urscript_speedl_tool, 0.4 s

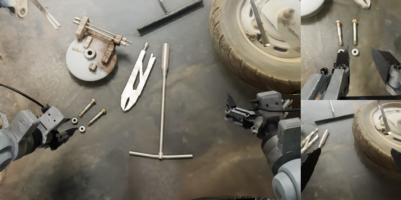R 227 962 306, -16 58 80, 98 3 18, 92. L -210 1126 261, 42 82 38, 67 0 -74, 31. Camera 1234, 0 96 28, 100 0 0

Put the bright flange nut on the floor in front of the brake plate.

halt
